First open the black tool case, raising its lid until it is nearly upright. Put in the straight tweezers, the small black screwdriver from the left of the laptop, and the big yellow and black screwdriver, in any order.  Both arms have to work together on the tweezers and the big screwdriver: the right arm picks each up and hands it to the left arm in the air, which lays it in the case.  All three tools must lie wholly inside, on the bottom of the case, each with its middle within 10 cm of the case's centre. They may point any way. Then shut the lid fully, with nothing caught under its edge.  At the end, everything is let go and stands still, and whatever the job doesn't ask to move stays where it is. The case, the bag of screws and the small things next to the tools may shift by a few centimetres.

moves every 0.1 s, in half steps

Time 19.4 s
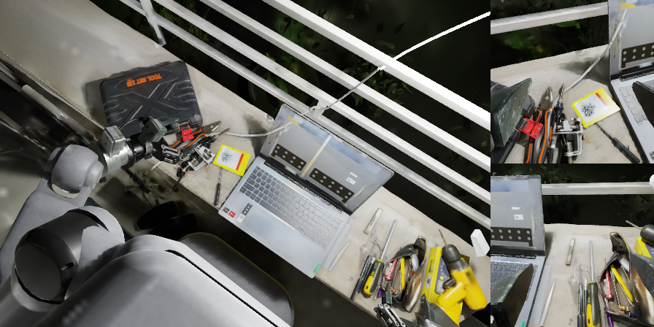C574 R598717231529558576593502463089e523650103 L468715329565557550561500421088e386675207

R489516502497502502460 L492512502502492499464
R480532502493506504460 L485522506503484498464
R456562507488510507460 L471550506505468497473e526476445
R438586509484512509460 L459568510508456498491e536472435
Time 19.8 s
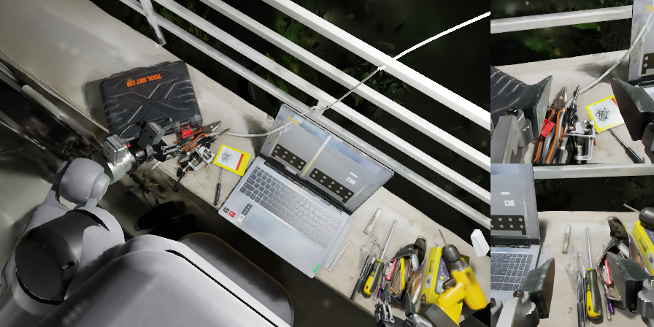C574 R596724230532563571591501458051e522651103 L465718332559554560570503429054e389674202

R420600514482514513470e512536512 L455586499505452497500
R421602516482514513481e516550516 L456584505506452494500
R417600521482512513493 L456584507506450494500e558510464
R421602516480514514500 L457584509509450495500e525512492
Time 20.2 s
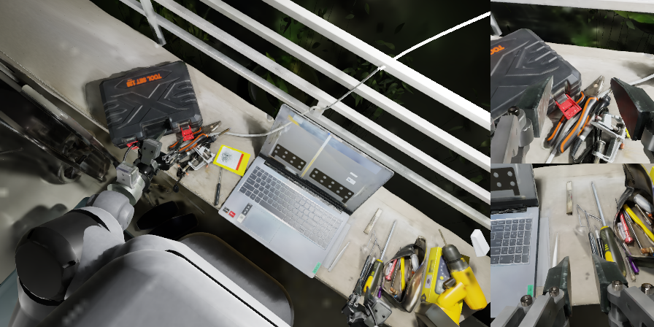C574 R580747231535576555585500447022e523663108 L453735335531547583593505463053e403675190

R424602517482516513500e490580543 L461586504509452495500
R427600517484514512500e492576546 L459590505506452494500
R439578515485508511500 L460588507508452493500e514550536
R458554511491506508500 L459586510509452495500e514558547
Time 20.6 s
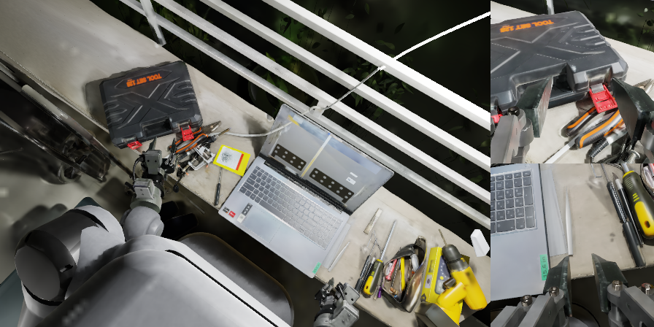C574 R568764233533584543580499440022e520675115 L443751337500540592600503499053e407682193

R483524507e521518508 L463588508508454498500
R492510502e542502496 L464584510508454498500
L474566506505466497500e521552552
L485548506502478496500e504536546
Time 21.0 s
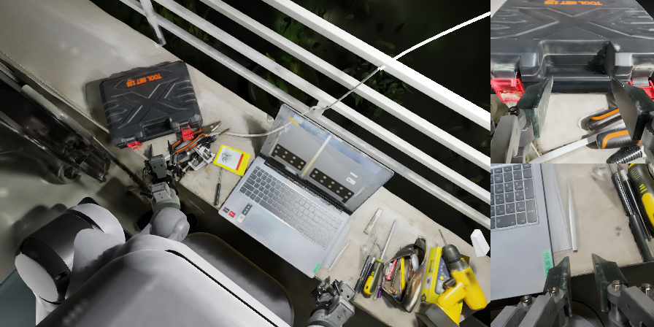C574 R567766233533585542579499439022e524677116 L435764338475535590596500527053e413693202

Re527498495 L493522504502490499500
Re527498495 L501508502
hold
hold
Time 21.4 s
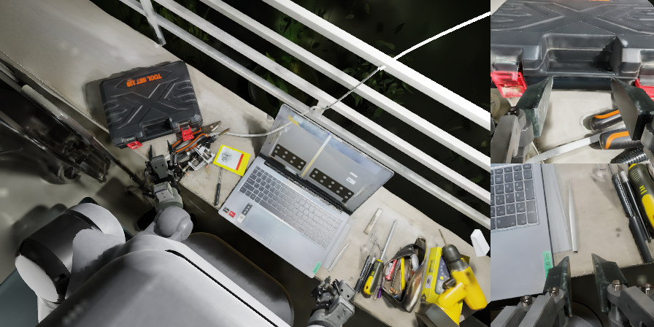C574 R567766233533585542579499439022e527677115 L435766339472535590596500529053e413695205

hold
hold
hold
hold
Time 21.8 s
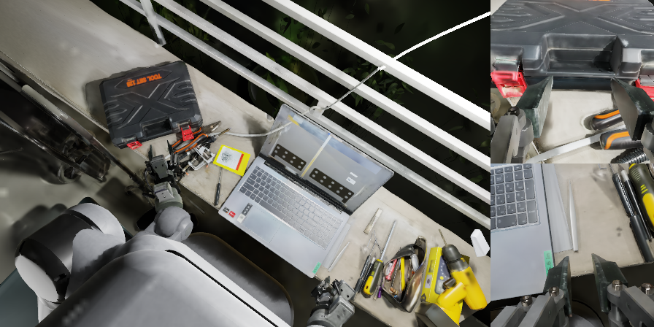C574 R567766233533585542579499439022e527677115 L435766339472535590596500530053e413695205

hold
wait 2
R503512505 L499506510
R506522510 L495510519
R512544521e538530522 L486520543e463516559
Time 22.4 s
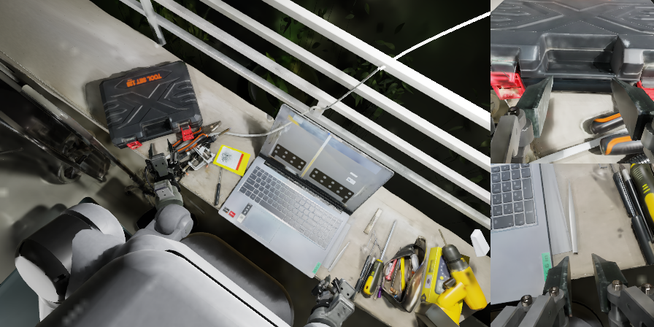C574 R568768234533585542579499439022e528678116 L435767340472534590595500530053e413696206

R515562530500502500500e549540532 L481528562e451520582
R522572533 L482528573501504502500
R521572536 L486532566
R516554528 L484524549e475510561
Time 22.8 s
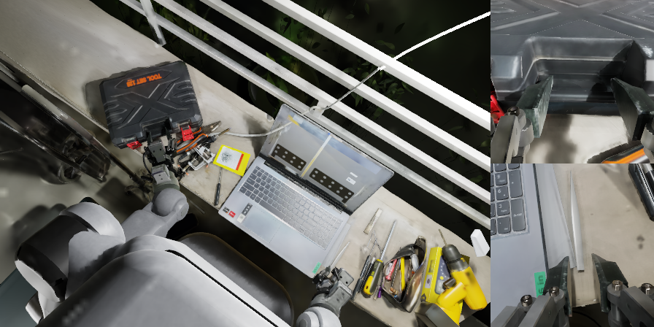C574 R572781241534585541579499439022e536687124 L430773354473534590596500529053e406700221

R513534518e535518521 L487514533e468502556
R506518510e538506510 L497508518
R506512506 L501506509
R501506502500500500478 L500504504500500500535
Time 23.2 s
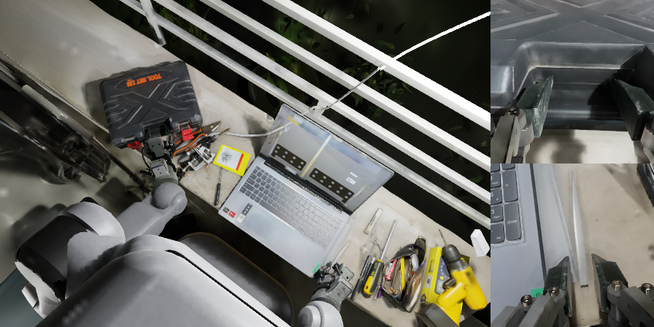C574 R573785243534584542579499438022e540689127 L429775358473534590596500529053e403701228

R499506498498500501478 L499502503500502500535e479494524
R498506497498500501486e523496500 L501502502500502500526e478494522
R499504498500500500494e523496500 L500502500498500501523
R498504497500498500494 L500502500498500501523
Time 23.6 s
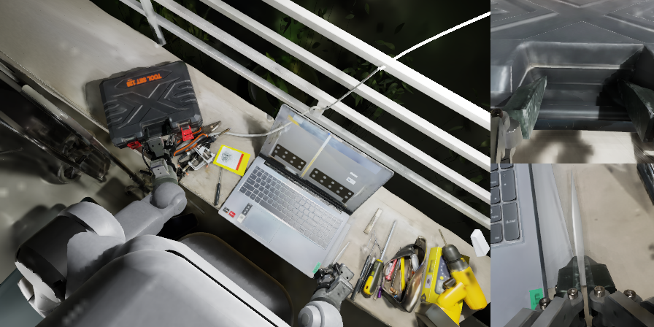C574 R573785243534584542579499438008e543688127 L429775358473534590596500528064e400700231

R498504497500500500494 L500502500498500501523
R498504497 L498502501500500500523
R498504497 L498502501500500500523
R498502497 L500502500500500500523
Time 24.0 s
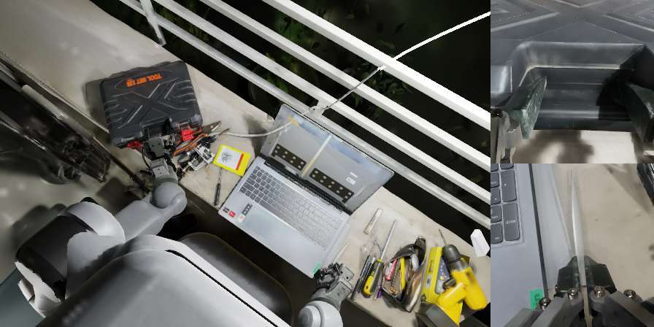C574 R573785243534584542579499438008e543688127 L429775358473534590596500529065e400700231

R498502497 L500502500500500500523
L498502501500500500523
L498502501500500500523
L500502500500500500523
R499498498 L499488503500500500523
R499492498 L498476504500500500523
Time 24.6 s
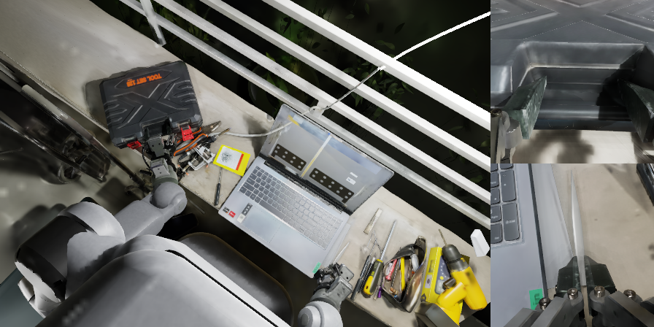C574 R573785243534584542578499438008e544688126 L429774358473535590596500529065e400700231

R499476498 L497446511500500500523
R499458503e530484492 L496424516502500499523e463476503
R506432510e538478489 L494410525503500498522e462476506
R507414517 L490408531504500500522
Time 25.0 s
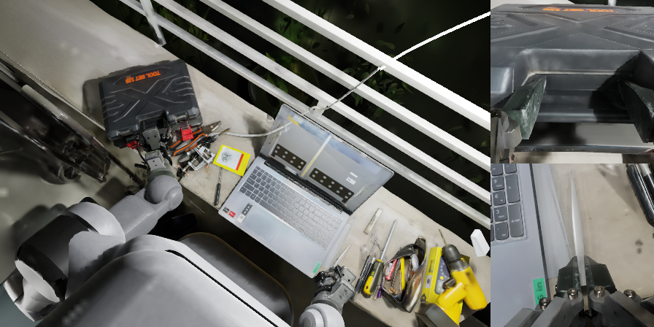C574 R572778241533585540578499438008e548685124 L428763360473536589596501528065e395696231

R503408517 L491408536504500500522
R504406514e538474489 L490410538504500500522
R495404519504490500494e563468493 L489412541503500498521
R488402530503480498494 L488416542502500499520
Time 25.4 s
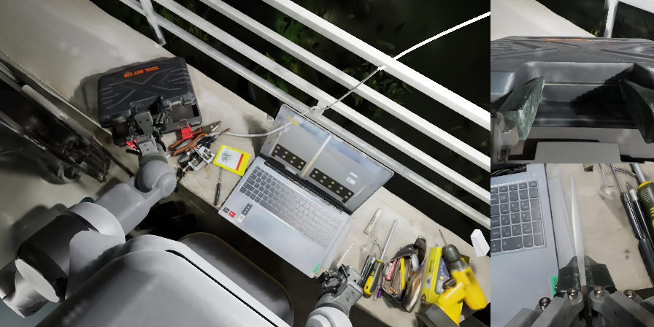C574 R570763242531586541581499441008e556680123 L426748367473537589596501528068e390694234

R471412542505468497494 L486418548498500497519e488494519
R463424552506460499494e594464519 L486420552493500495519e492498526
R456442556503456498494e606470535 L484422560490500494519
R456452563504456495494 L482422568487498494519
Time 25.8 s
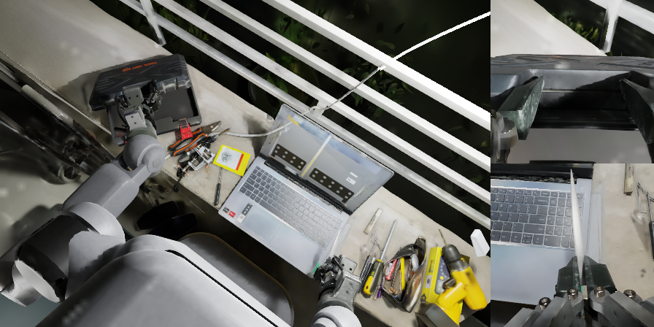C574 R562752249519586548594499465008e572674127 L424737376475547585596501528068e388693240

R449464572506456499494 L480432569483498494505
R449472576506456499494e613480587 L480436572483500494505
R456480579505456497494e625474610 L479444575483500494505
R456486584505456497494 L477452576482498492506
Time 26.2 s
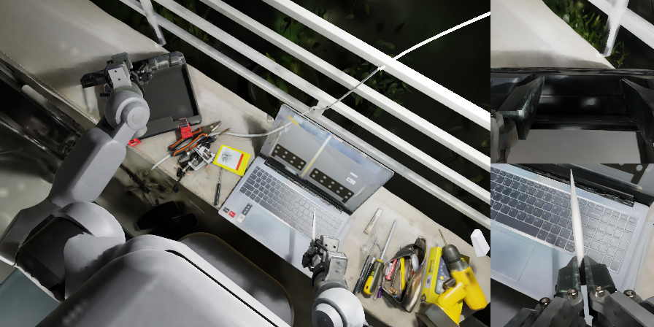C574 R552750260504586552600501491008e588672140 L420728387477559578596501528068e389694253

R456488586505456497494 L477460579482498492506e480464612
R453488586503456498494e587466637 L477466579482498492506e468446616
R453488586505454497494e578458645 L477478579481500495506
R455486589507454496494 L475486580478500494506
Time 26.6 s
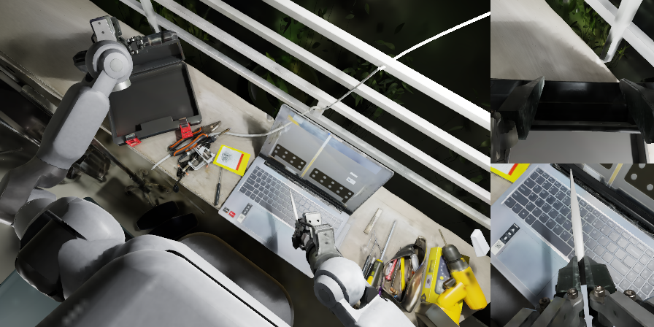C574 R540750276486585550597501526008e605666168 L416721404481572566596500528068e386686276

R454488587504454495494 L478494569483498494505e482432592
R451488587503456498494e534458640 L481500558486498496505e481432571
R451488587505456497494 L488504535493500500506
R453488586505456497494 L493504520496500500506
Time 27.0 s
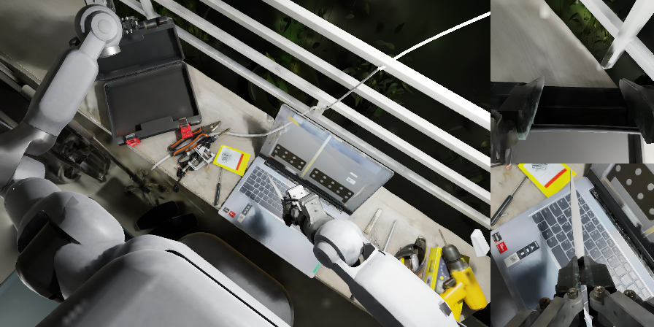C574 R529750290471585544584501554008e610659193 L413720414482577561596500528068e383675289

R446490582503456498494e497460629 L497504506e479458515
R450490585503458498494e491450635 L500504500e468446512
R450490585503456498494 L504488484
R449492583503456498494 L509472472
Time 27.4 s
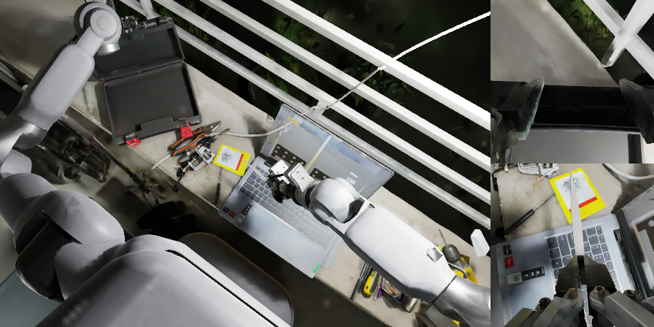C574 R518750305459585533564501577008e607652218 L413720413482579559596500529069e379668290

R449492583503456498494 L523448449503506501500e458448480
R448492581503456498494e446450622 L538432431505510501500e448438470
R452494579503460498494e440456614 L564494428505524504500
R456496575505462497494 L587556435506536503500
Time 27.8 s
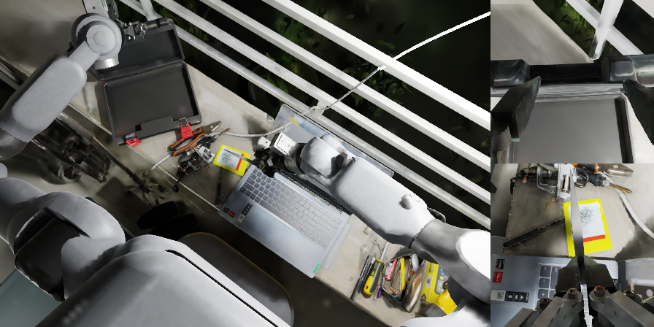C574 R509749317451584522542501591008e599646238 L420711404486576564598500521074e373662286

R465496555503472498494 L592592432504540500500e472480456
R476494537502482499494 L593590434504542500500e470460473
R488494519502490499494 L589584434505546504460
R492494510 L593584429502550503460
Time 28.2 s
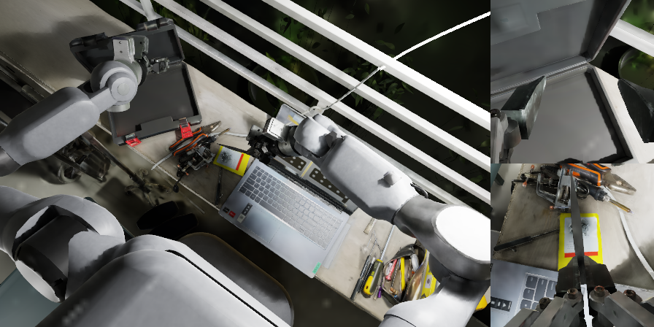C574 R505750325449585516529500596008e591644247 L441729391509572569599500487056e368658279

R492494502 L589568434498552504465e486454513
R491492501e502510496 L582554438496554505485e489440529
R493492500e501510495 L572536449494554506495
R491492501 L562532447492554507500
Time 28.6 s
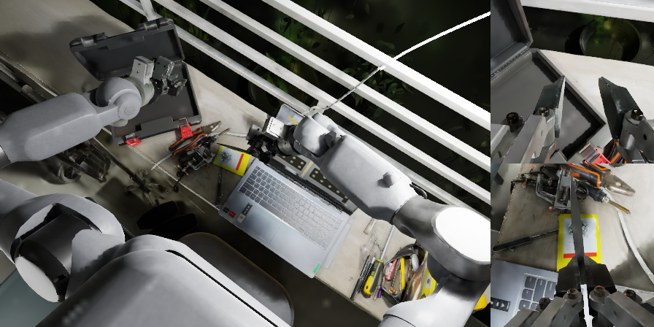C574 R505750325450585516529499596008e591645247 L458737380533573559586501449032e367648284

R495496499 L558522457492554507500
R495496499 L559522454492554507500
R497496499 L554516454495552507500
L555512452495552507500
